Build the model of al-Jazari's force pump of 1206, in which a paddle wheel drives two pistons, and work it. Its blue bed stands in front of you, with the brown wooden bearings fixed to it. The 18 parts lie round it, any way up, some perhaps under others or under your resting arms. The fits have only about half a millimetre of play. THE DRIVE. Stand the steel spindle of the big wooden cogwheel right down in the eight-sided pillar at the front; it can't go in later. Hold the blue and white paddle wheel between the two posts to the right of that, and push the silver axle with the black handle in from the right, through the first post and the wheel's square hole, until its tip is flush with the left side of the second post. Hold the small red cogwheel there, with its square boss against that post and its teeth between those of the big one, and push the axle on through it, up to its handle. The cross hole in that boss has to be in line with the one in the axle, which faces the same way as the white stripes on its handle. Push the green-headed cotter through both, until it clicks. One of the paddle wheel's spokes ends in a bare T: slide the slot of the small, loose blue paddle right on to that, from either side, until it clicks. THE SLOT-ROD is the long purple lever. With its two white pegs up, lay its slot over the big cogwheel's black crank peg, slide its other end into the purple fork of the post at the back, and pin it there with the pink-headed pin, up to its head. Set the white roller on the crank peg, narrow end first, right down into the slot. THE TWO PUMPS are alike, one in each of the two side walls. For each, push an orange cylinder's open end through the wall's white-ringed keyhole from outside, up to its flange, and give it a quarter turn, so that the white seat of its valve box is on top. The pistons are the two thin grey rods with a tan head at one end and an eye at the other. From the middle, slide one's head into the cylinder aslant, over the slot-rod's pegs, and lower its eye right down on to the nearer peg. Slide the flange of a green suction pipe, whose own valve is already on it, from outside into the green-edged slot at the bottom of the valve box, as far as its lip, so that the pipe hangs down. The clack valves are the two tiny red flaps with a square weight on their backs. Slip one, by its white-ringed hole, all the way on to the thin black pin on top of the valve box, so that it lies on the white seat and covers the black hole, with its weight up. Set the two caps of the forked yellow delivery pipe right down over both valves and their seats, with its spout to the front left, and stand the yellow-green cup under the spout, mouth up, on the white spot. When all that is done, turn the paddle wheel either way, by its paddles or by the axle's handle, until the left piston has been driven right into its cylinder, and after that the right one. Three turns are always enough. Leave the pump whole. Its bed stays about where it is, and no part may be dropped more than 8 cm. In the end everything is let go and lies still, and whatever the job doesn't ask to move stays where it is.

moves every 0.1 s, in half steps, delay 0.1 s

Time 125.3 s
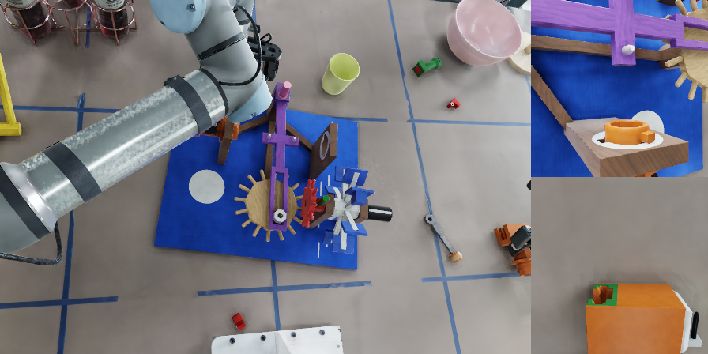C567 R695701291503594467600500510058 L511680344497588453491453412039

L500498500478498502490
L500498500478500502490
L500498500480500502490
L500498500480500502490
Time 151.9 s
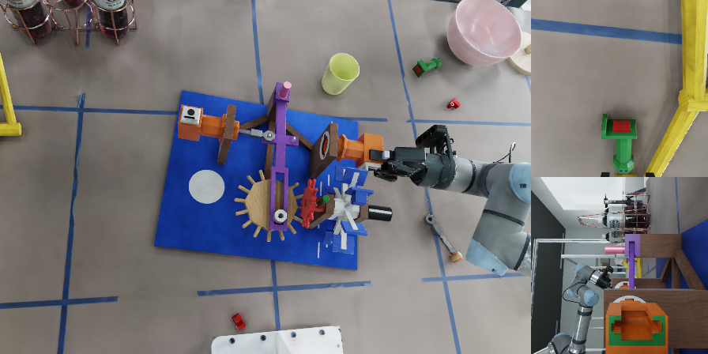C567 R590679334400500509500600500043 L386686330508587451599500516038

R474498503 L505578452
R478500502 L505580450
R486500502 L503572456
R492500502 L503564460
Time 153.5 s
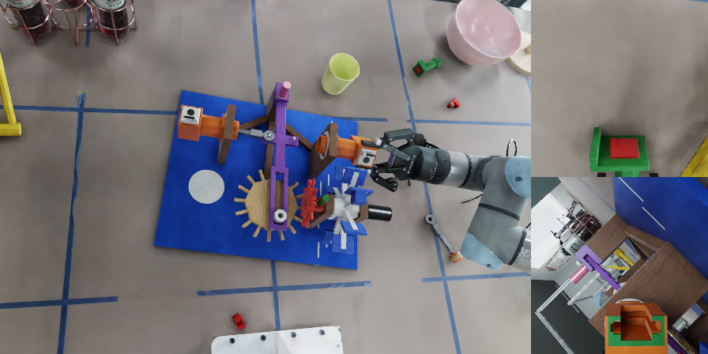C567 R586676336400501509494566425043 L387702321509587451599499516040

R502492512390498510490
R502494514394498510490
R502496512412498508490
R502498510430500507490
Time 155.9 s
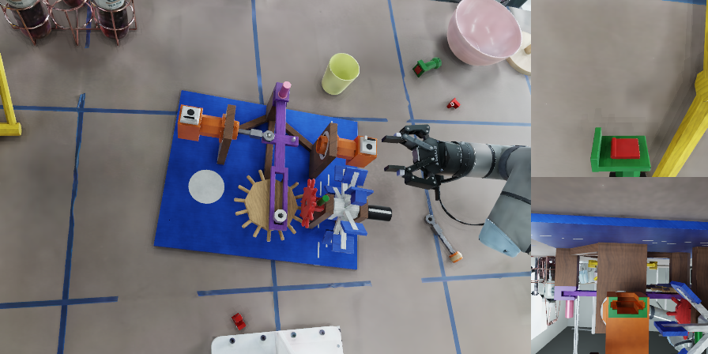C567 R601675335400503497503504400062 L388693322509587451599499516019

R658492399589368472500 L562372515508522518490
R648492393603362466500 L597396532529548537490
R640492395611362462500 L627416545547570553490
R628492399619364458500 L657456559581582558490
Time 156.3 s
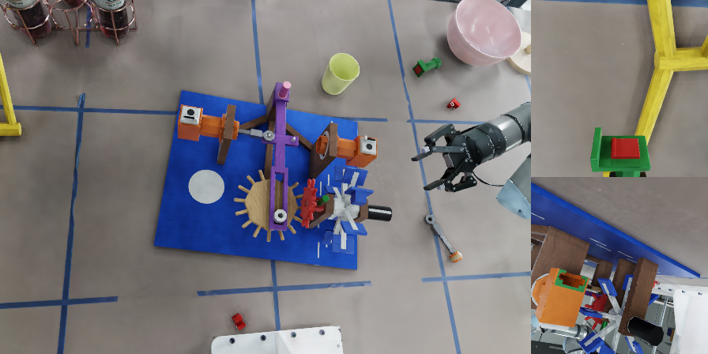C567 R619673322416521451554531422062 L395677324498589454600506507019

R620490402623366456500 L681486572609588554490
R614494408629372455500 L694520578633578533490
R610498412633378455500 L706542580648568509490
R600512422631394455500 L715556576650550477490
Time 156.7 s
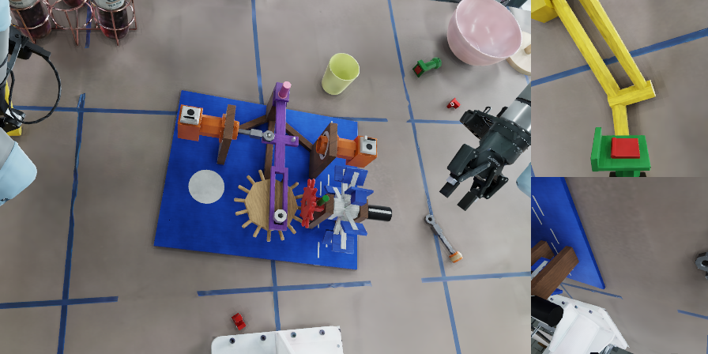C567 R634672308459563435589543485062 L414676332466594498592533478019

R589524432629410457500 L717564566647536453490
R565542455611436464500 L717568554633520431490
R542556477595458472500 L711572544620508418490
R520554492566478481500 L701568532600500416490
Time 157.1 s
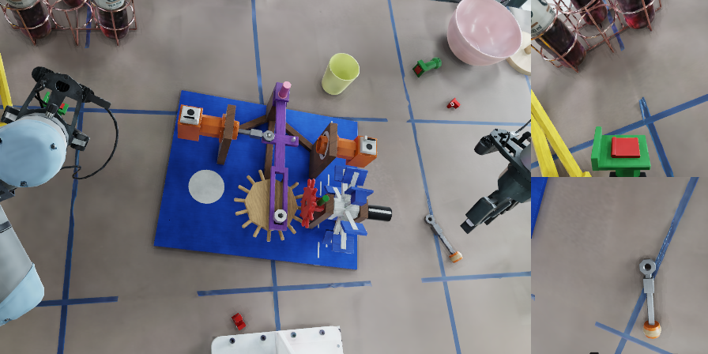C567 R646676299496594468590517539062 L440684342483579558592533482019

R506548502546488489500 L694564522582494418490
R500534502526496495500 L682552512555494437490
R498522502514498496500 L672544505535496457490
R498512500506498498500 L652534501519498474490
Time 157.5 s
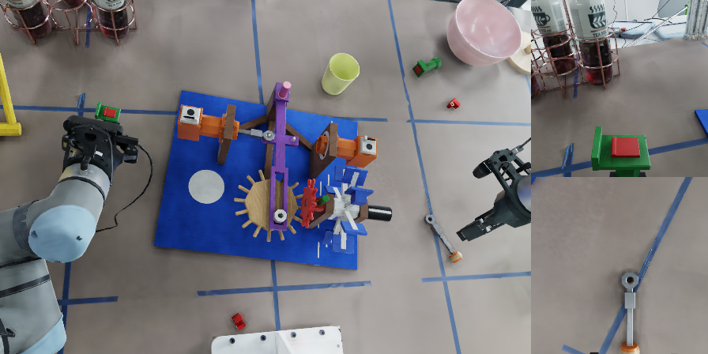C567 R648682299503599490588502548062 L464691346505555583599507490019

R500506498 L638526499508498488490
R500504498 L616518496504500494490
R500504496 L598514494
L574510493
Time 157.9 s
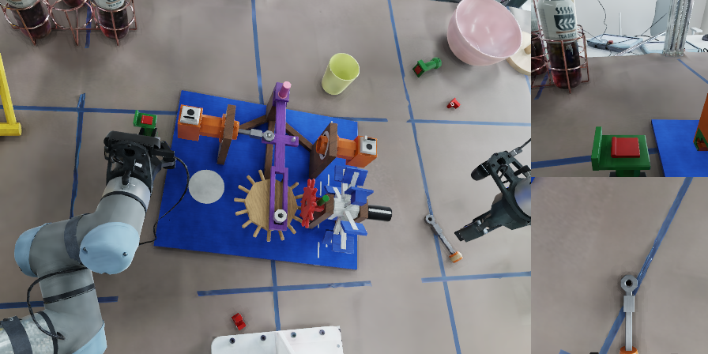C567 R648683299504600492588500548062 L481694346508549587600500491019

L556508493
L536506495
L520506496
L510504496
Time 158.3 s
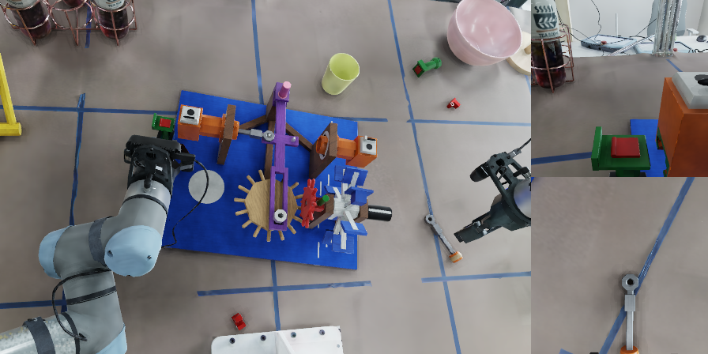C567 R648683298504600492587500549062 L489695346509549587600499491019

L504504498
L502504498
L500504498
L500504498
L500504498
hold
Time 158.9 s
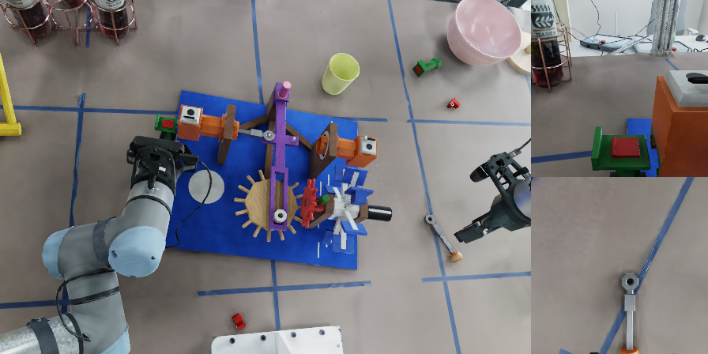C567 R648683298504600492587500549062 L490695345509549587600499491019

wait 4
L504498500
L510498502502502500490
L512498500
L516500500
L516500498
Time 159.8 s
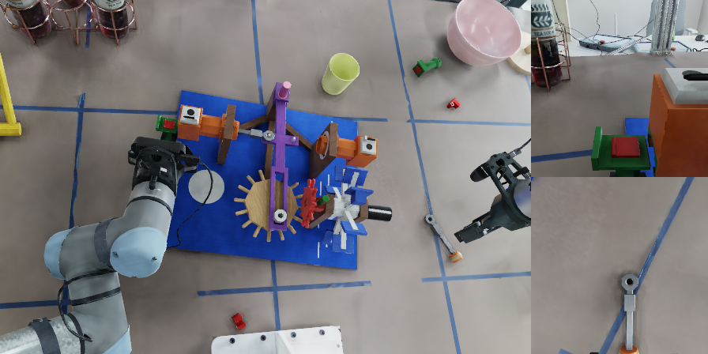C567 R648683298504600492587500549062 L491696345509549587600499490019

L516500498
L512500498
L508500500
L504500500
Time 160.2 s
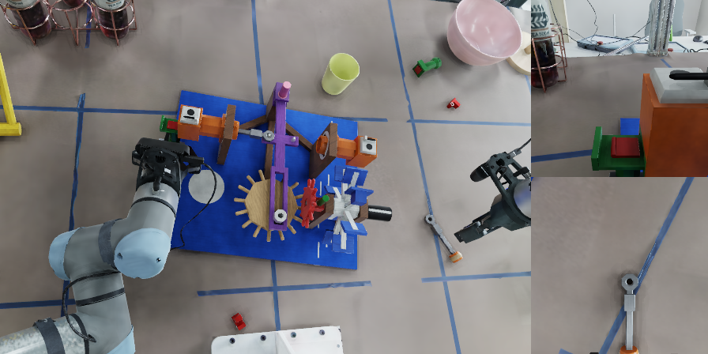C567 R648683298504600492587500549062 L492696345509549587599499490019

hold
hold
hold
R496508508500500500472 L506500500
R492516514500500500472 L510500498
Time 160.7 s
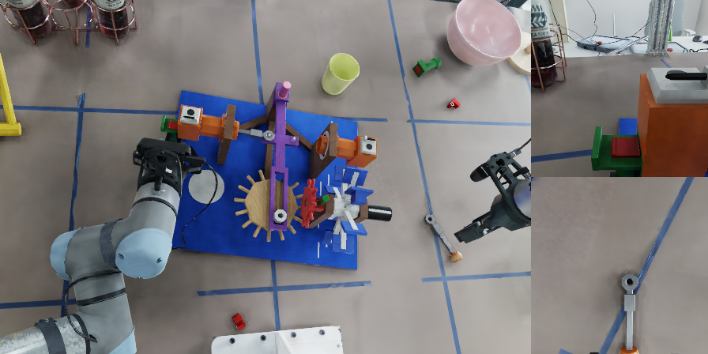C567 R648683298504600492587500549062 L493696345509549587599499490019

R485538528500500500472 L518500498
R481556538 L524498498
R481574538500500502486 L528498497
R481586536 L530498497
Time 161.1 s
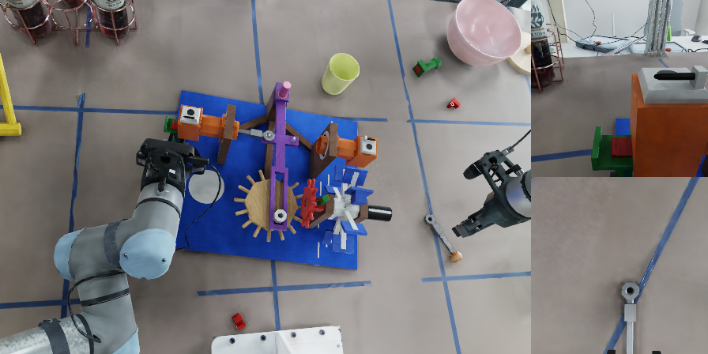C567 R646687301504600492587500548034 L495695345509549587599500490019

R488586524 L530498497
R492584514 L530500497
R496574504 L526500499
R498564500 L522500498
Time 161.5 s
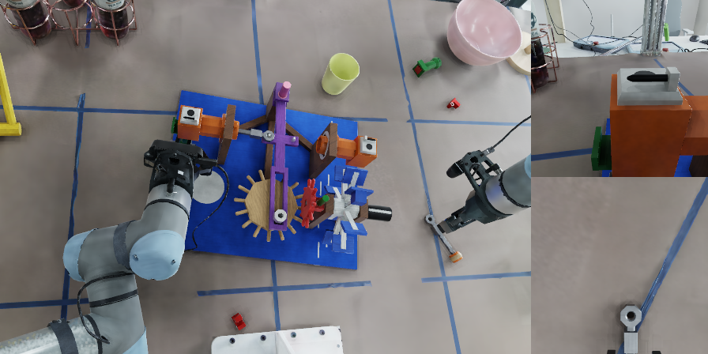C567 R645698304503600492588501548034 L499695345509549587599500490019

R500550498 L516500498
R500540498 L510500498
R500528498 L506500500
R500518498 L504500500
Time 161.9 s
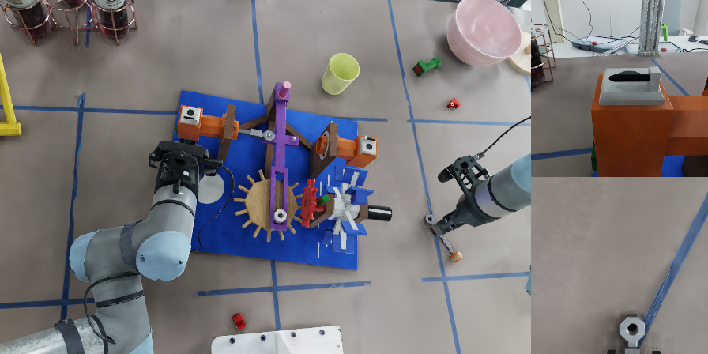C567 R645703304503600492588501548034 L500695345509548587599500490019

R500510498 L504500498
R500506498 L504500498
hold
hold
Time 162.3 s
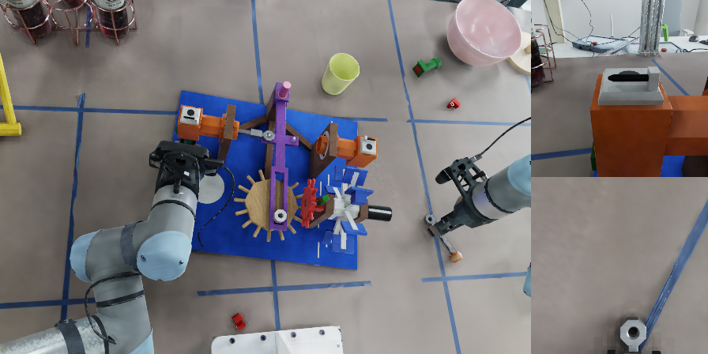C567 R645705304503600492587501548034 L500695345509548587599500490019

hold
hold
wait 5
R500498500500502500466 L502498498500500500521
R500498500500500500466 L502498498500500500521
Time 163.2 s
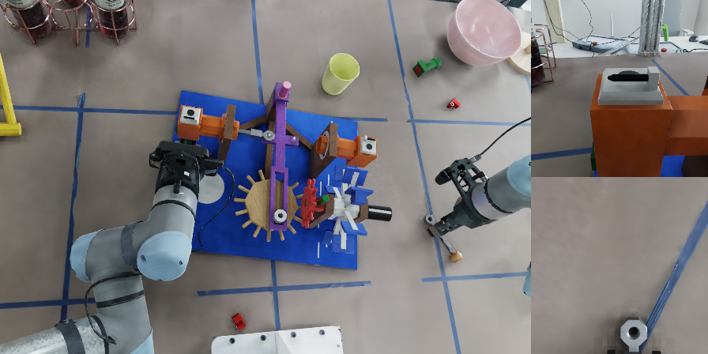C567 R645705304503600492587501548034 L500695345509548587599500490019

R500498500500502500466 L502498498500500500521
L504498498500500500521
R500500502500500500480 L500492490500500500517
R500500500500500500486 L496486482
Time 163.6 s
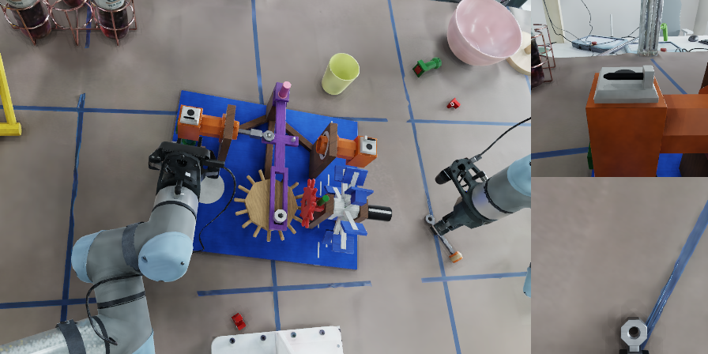C567 R645705304503600492588501548014 L501695344509548587599500490039

R500490500500500500486 L495474460
R500478500500500500486 L489466440
R498442500 L490456416488502494500
R498412502 L490450396476502490500
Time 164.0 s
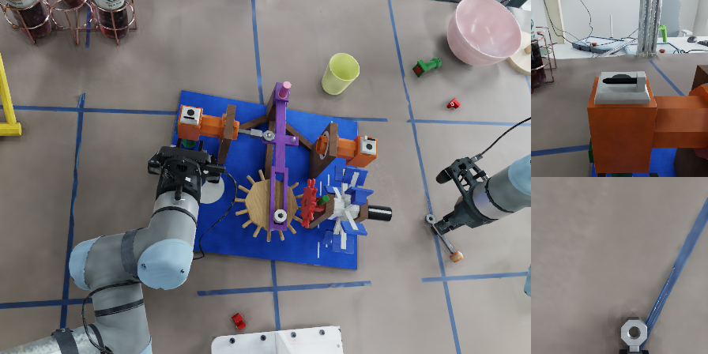C567 R645704304503600492588501548014 L501693340509549587599500490040

R482370508 L501444362444502477500
R466338513 L511442334415502468500
R438322521500494502490 L526446314383496460500
R411314528502486506490 L536450303359490455500
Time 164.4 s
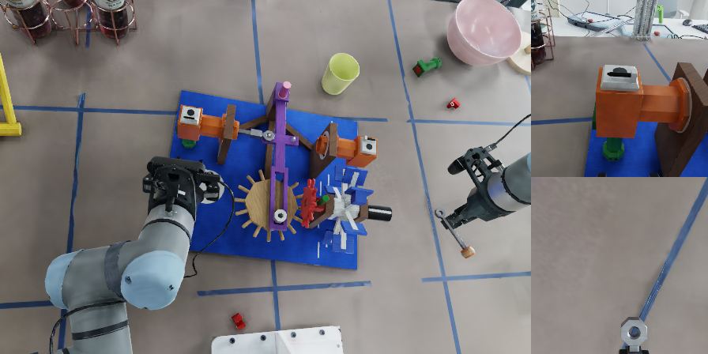C567 R642687305503600492588501548014 L502686322516568572599487490040

R383324538504478512490 L544456303343480457500
R363334545504470516490 L550460303333472461500
R345352551506462520490 L558470301323464470500
R331366557508458522490 L570476297314460476500
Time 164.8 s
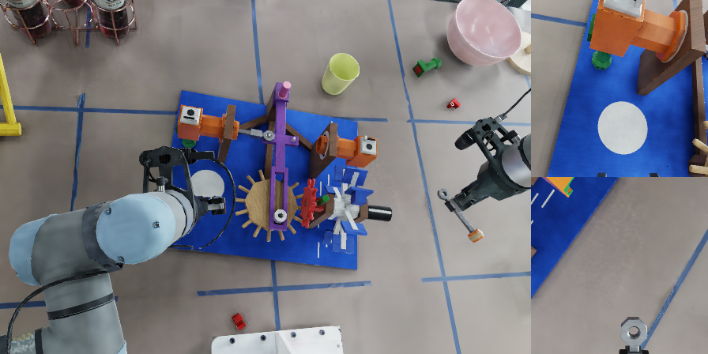C567 R630669309500600493584504555014 L506684303526592530595471507040

R319384560510454524490 L574494301320458484500
R309398562512450524490 L576512305328460491500
R301416566511448526490 L571522333356466497500
R297430568513448526490 L561530365386474500500
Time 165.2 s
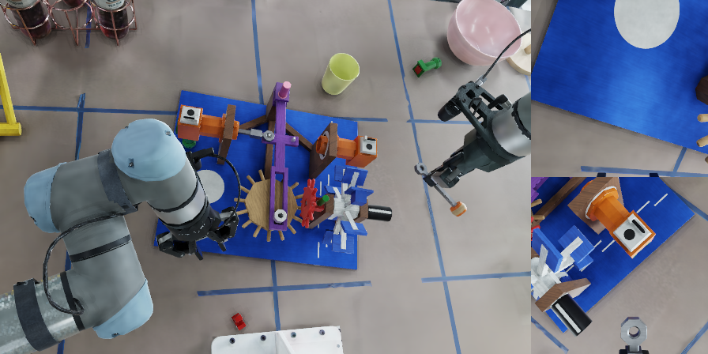C567 R609654316491600496571509569014 L514685281533590471590479538040

R291444570515446526490 L542526409424484502500
R287456570517446526490 L527526441452490503500
R285470572519444526490 L517518464472496501500
R283484572521442526490 L508512480486498502500
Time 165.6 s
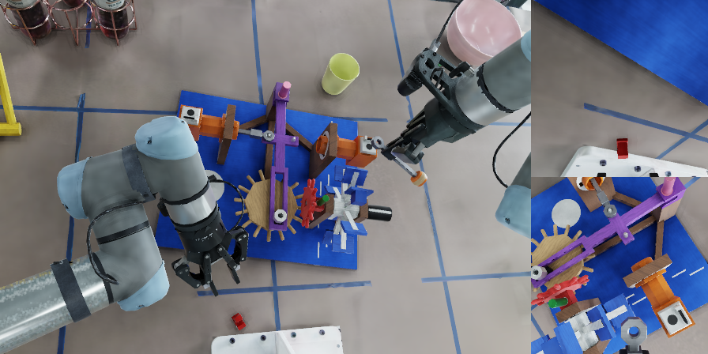C567 R581646326480598499551511585014 L521688267537572441586498551040

R285506572521442526490 L504508490494498500500
R287524572523440526490 L500504496
R311550568524444524490
R333572563524448522490
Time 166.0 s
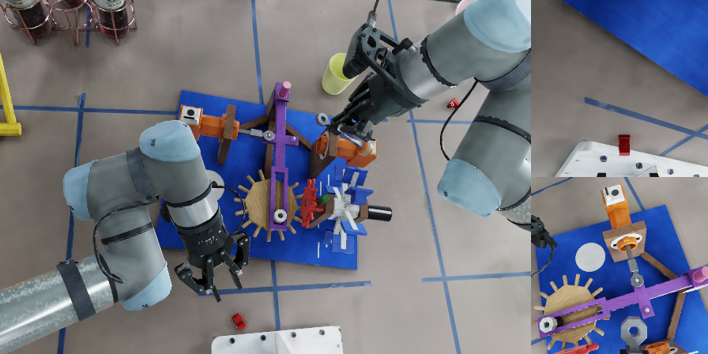C567 R559647334470595501530508595014 L522689266537570440586499552040

R381594552520460516490 L498502500
R421612540514472512490 L496502500
R467616525508484506490 L496502500
R502614514504492504490
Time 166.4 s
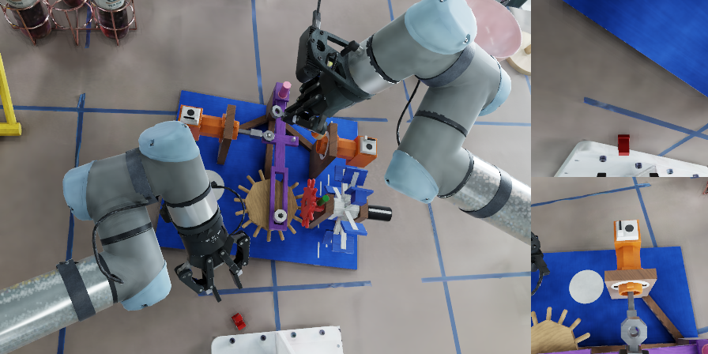C567 R543657341463593503513502599014 L522689266538570440585499552040

R518592506
R528572501
R522548498
R514530498
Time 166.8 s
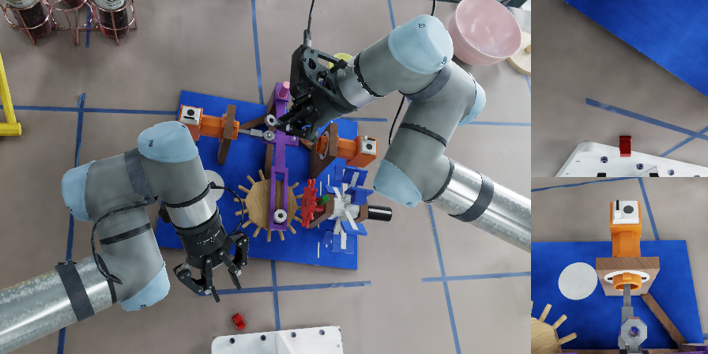C567 R544668342461592503510501599014 L521689266538570440585499552040

R508518498
R504510498
R500508498
R500506498
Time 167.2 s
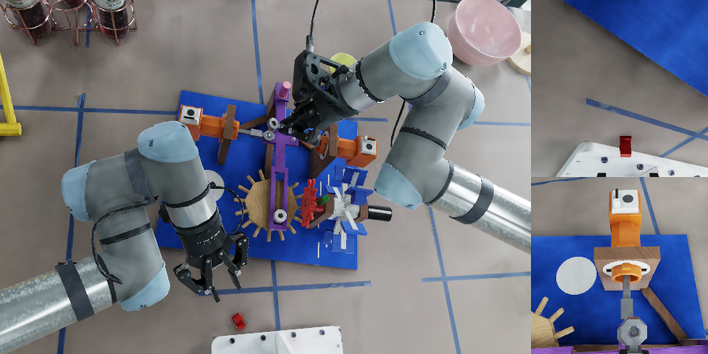C567 R545670342461592503510501599014 L521689266538570440585499552040

R500504498
hold
hold
hold
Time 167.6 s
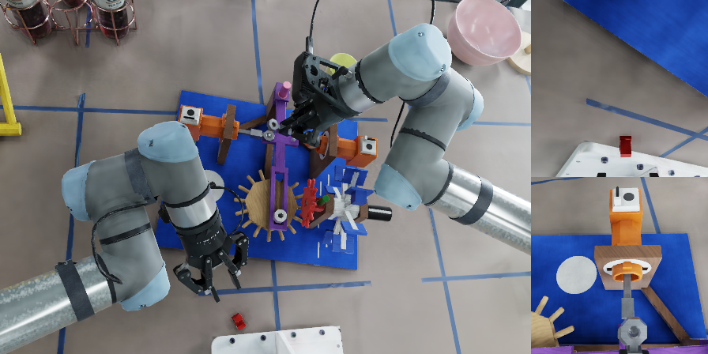C567 R545671342461592503510501599014 L521689266538570440585499552040

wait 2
R502502500500500498490
R506504500500500496490
R510506500500500494490
R512508498500500492490
R514508498500498492490
R514508496500498492490
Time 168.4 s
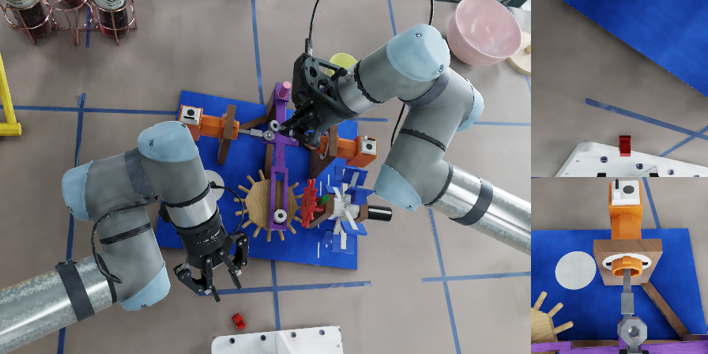C567 R546672342463593503510501599014 L521689266538570440585499552040

R516508496500498490490
R516508496498500490490
R516506498498500490490
R516506498498500490490
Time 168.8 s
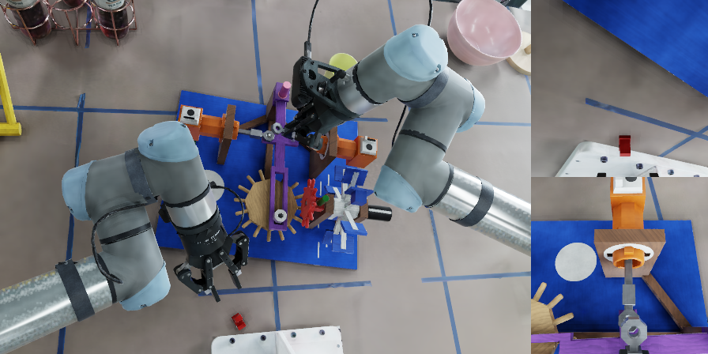C567 R549673342468595503510500600014 L521689266538570440585499552040

R510502500500500494490
R506500500
hold
hold
